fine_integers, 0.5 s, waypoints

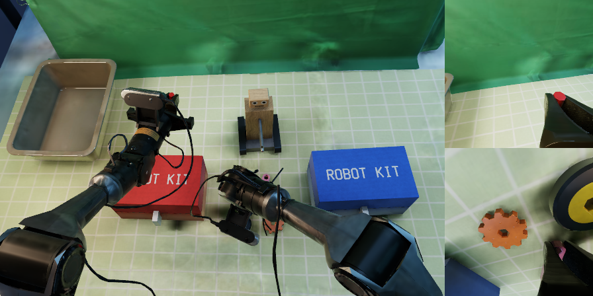R 319 18 15, 24 -10 -96, 40 92 0, 17. L 501 202 176, 94 -18 -30, -19 -98 0, 11. Camera -2 5 851, 49 10 -87, 5 -100 -8
31856,1789,1456,5821,28195,-741,1734,50124,20211,17612,24348,-2406,17863,1132

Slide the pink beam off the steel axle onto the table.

31935,1673,2403,5882,28448,-632,2925,50147,20202,17606,24348,-2405,17860,0
